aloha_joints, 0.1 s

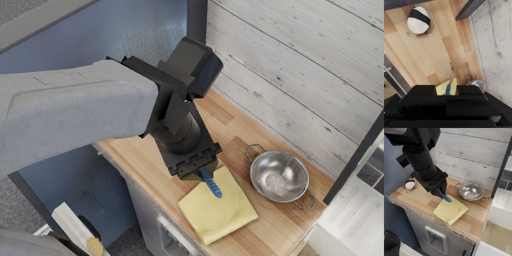R joints 10 77 40 -33 2 -57, 259 4 55, 35 3 -94, 87 -39 31, 10. Camera 40 -184 598, 41 41 -82, 71 -71 0
[0.180, 1.343, 0.701, -0.569, 0.030, -1.000, 0.13]

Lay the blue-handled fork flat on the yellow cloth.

[0.101, 1.146, 0.455, -0.275, 0.094, -1.149, 0.00]
